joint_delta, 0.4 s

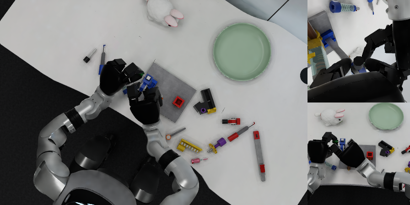R joints -53 -19 85 13 -46 37 -43, 349 78 132, 71 47 -53, 3 73 69, 25, tips -10 58 134, -11 91 132, -47 33 64. L joints -20 31 -32 15 33 3 49, 383 106 136, 72 -54 -43, 49 -4 87, 13, tips 4 71 123, 6 91 128, 44 39 55. Camera 242 -26 1392, 6 4 -100, 50 -87 0

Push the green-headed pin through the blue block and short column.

R500499500500500502500475t500500500m500500500 L503486494482511526498487t500500500i500501500
